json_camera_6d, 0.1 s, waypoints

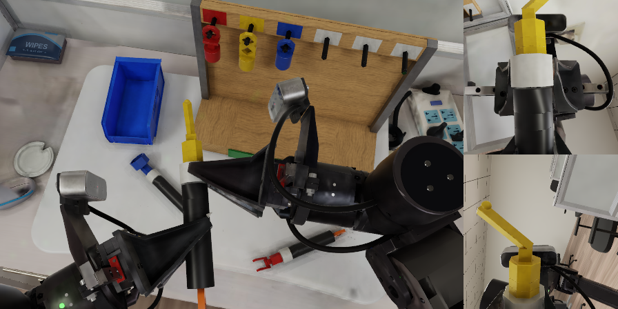R -28 19 383, -99 -17 2, -2 23 97, 26. L -30 70 371, 86 -49 13, 2 -23 -97, 24. Camera 817, 0 -41 -91
{"right": {"position": [-0.028, 0.019, 0.383], "rotation": [0.168, -0.959, 0.227, -0.021, 0.227, 0.974], "gripper": 0.026}, "left": {"position": [-0.030, 0.070, 0.371], "rotation": [-0.502, -0.844, 0.188, 0.017, -0.227, -0.974], "gripper": 0.024}}

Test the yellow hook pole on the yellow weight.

{"right": {"position": [-0.028, 0.008, 0.383], "rotation": [0.172, -0.959, 0.226, -0.023, 0.226, 0.974], "gripper": 0.000}, "left": {"position": [-0.031, 0.069, 0.372], "rotation": [-0.502, -0.843, 0.195, 0.005, -0.229, -0.973], "gripper": 0.000}}
